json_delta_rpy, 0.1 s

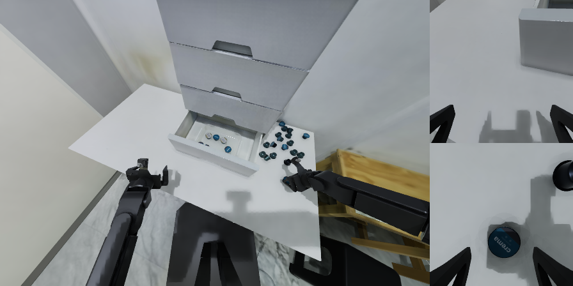R 364 -373 55, 26 11 -96, 38 -93 0, 64. L 393 275 141, 84 9 -54, 1 -99 -15, 99. Base. Camera 214 24 655, 51 -3 -86, 0 -100 3

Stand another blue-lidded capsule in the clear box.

{"right": {"position": {"x": 0.9, "y": -0.8, "z": -0.1}, "rotation": {"roll": -0.2, "pitch": 0.0, "yaw": 0.2}, "grip": 0.65}}
